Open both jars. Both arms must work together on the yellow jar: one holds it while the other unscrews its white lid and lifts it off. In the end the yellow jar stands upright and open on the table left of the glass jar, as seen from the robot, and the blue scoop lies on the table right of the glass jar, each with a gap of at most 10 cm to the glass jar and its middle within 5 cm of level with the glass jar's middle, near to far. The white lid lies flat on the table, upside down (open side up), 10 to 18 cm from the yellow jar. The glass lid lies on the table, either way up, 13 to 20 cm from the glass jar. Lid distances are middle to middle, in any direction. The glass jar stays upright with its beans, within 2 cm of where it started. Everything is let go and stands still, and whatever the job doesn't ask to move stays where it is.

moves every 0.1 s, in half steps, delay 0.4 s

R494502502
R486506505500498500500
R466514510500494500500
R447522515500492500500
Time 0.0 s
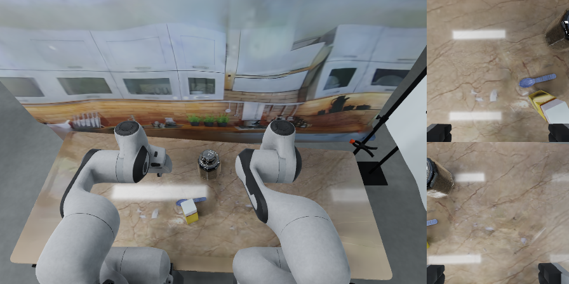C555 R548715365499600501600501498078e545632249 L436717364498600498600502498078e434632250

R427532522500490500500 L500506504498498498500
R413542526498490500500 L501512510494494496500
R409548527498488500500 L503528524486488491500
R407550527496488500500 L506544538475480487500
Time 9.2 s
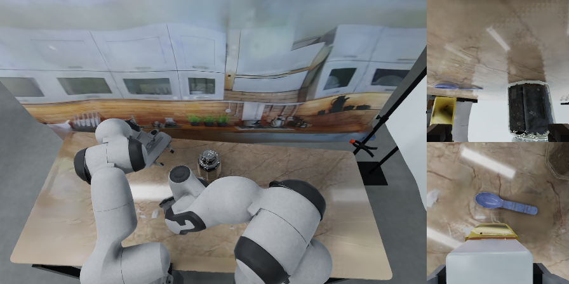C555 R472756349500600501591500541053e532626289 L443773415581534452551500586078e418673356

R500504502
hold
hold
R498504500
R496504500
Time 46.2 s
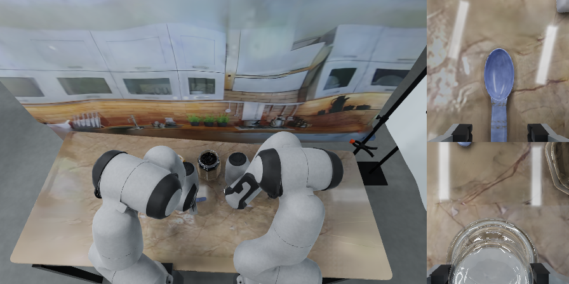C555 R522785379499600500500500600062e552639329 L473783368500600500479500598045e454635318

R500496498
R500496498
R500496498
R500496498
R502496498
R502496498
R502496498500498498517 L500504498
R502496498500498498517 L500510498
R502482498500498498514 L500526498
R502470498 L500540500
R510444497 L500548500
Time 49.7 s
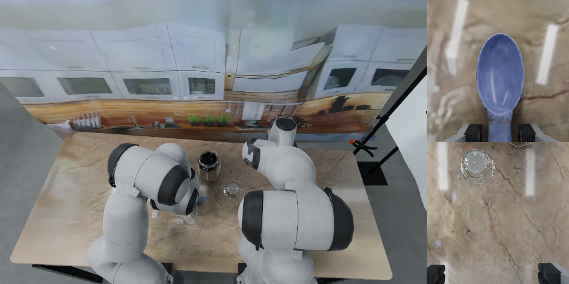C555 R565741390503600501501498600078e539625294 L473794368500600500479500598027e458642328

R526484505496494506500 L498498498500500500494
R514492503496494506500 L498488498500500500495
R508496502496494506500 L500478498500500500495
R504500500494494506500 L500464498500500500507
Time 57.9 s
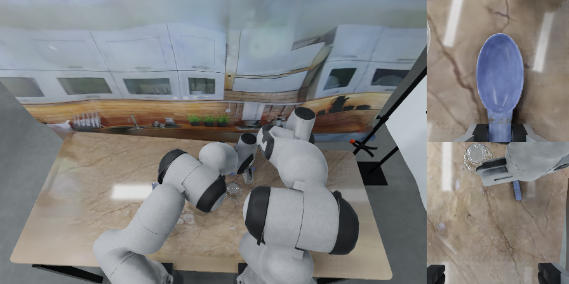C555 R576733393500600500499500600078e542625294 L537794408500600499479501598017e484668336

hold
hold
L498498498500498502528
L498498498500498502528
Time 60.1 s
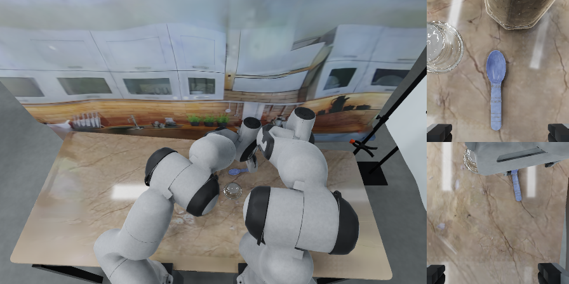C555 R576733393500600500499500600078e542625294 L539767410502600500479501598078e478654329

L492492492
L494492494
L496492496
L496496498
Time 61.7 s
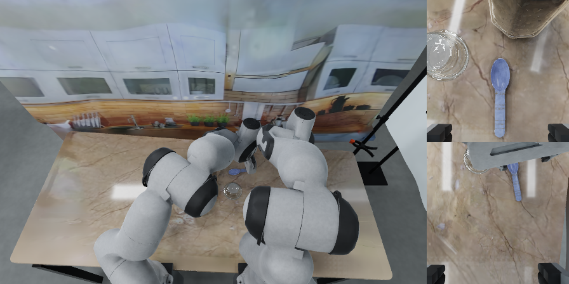C555 R576733393500600500499500600078e542625294 L537767408500600499479501598078e477652327

hold
hold
hold
hold
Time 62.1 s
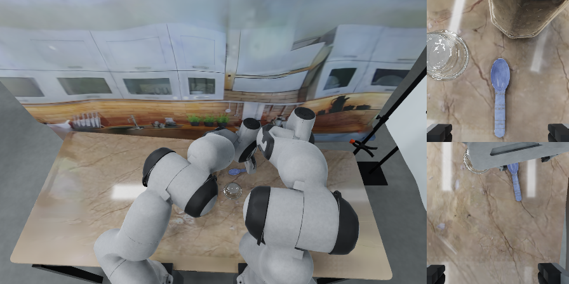C555 R576733393500600500499500600078e542625294 L537767408500600499479501598078e477652327

hold
hold
hold
hold
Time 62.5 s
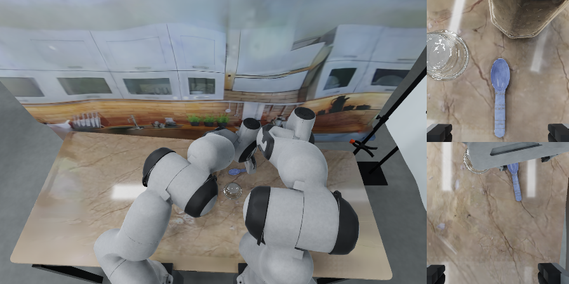C555 R576733393500600500499500600078e542625294 L537767408500600499479501598078e477652327

done
